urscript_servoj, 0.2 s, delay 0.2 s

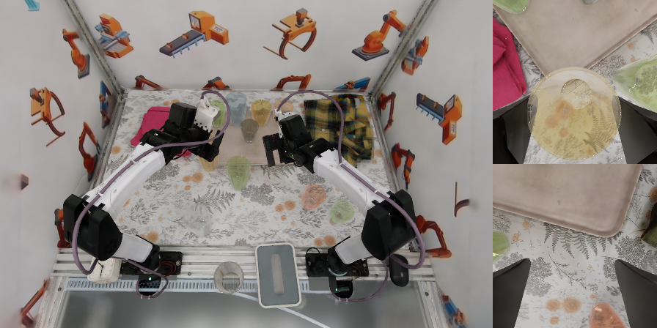R joints 30 86 67 -31 8 9, 341 -131 142, 61 19 -77, 30 -95 1, 95. L joints -26 84 72 -34 5 8, 349 128 185, 59 -39 -71, -56 -83 0, 83. Camera -137 -6 946, 48 0 -88, 1 -100 0
servoj([0.5286, 1.5080, 1.1665, -0.5374, 0.1436, 0.1596]) # right
rq_move(1) # right
servoj([-0.4511, 1.4662, 1.2583, -0.5865, 0.0861, 0.1381]) # left
rq_move(34) # left

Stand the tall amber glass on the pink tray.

servoj([0.4578, 1.1660, 0.8952, -0.4787, 0.0966, 0.0850]) # right
servoj([-0.4349, 1.6912, 1.4783, -0.5626, 0.0493, 0.1017]) # left
rq_move(144) # left
